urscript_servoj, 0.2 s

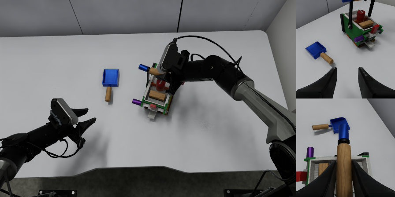R joints 23 101 -73 41 34 -76, 387 -39 186, 34 63 -69, 92 -37 11, 22. L joints 11 71 -20 91 -44 -49, 256 193 150, 55 -64 -53, -76 -65 0, 34. Camera 9 2 853, 40 0 -92, -1 -100 -1
servoj([0.4057, 1.7700, -1.2738, 0.7205, 0.5990, -1.3352]) # right
rq_move(199) # right
servoj([0.1973, 1.2390, -0.3419, 1.5955, -0.7702, -0.8468]) # left
rq_move(167) # left

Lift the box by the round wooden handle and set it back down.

servoj([0.3989, 1.7754, -1.2639, 0.7228, 0.6292, -1.3422]) # right
rq_move(255) # right
rq_move(168) # left
